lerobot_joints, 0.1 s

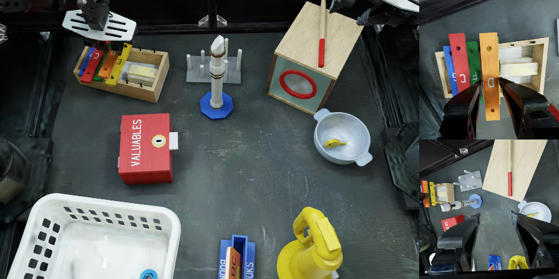R joints -19 -27 13 -19 81 87, 148 -211 332, 43 24 -87, -19 -92 -35, 45. L joints 46 0 28 11 49 -36, 281 237 100, 25 -6 -97, -26 -97 -1, 24. Camera -296 21 770, 45 -1 -89, -2 -100 -1
{"right_j1.pos": -18.7, "right_j2.pos": -27.1, "right_j3.pos": 13.2, "right_j4.pos": -19.1, "right_j5.pos": 80.9, "right_j6.pos": 87.4, "right_grip.pos": 75, "left_j1.pos": 46.3, "left_j2.pos": 0.2, "left_j3.pos": 28.4, "left_j4.pos": 10.8, "left_j5.pos": 48.8, "left_j6.pos": -36.1, "left_grip.pos": 39}

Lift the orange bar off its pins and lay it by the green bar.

{"right_j1.pos": -18.7, "right_j2.pos": -27.1, "right_j3.pos": 13.2, "right_j4.pos": -19.1, "right_j5.pos": 80.9, "right_j6.pos": 87.4, "right_grip.pos": 75, "left_j1.pos": 47.8, "left_j2.pos": -0.7, "left_j3.pos": 30.0, "left_j4.pos": 10.7, "left_j5.pos": 47.4, "left_j6.pos": -35.1, "left_grip.pos": 0}
